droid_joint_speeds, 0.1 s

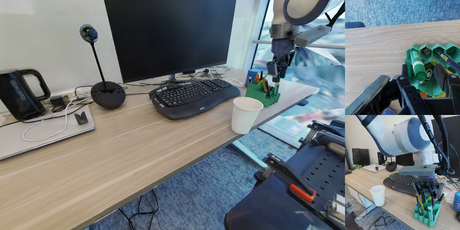R joints -23 29 5 -112 -26 137 1, 565 -236 120, -10 -23 -97, 1 97 -24, 42. Camera 267 459 326, 74 -40 -54, -49 -87 -3

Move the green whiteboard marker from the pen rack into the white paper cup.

[0.00, 0.07, -0.02, 0.01, -0.02, 0.06, 0.01, 0.52]
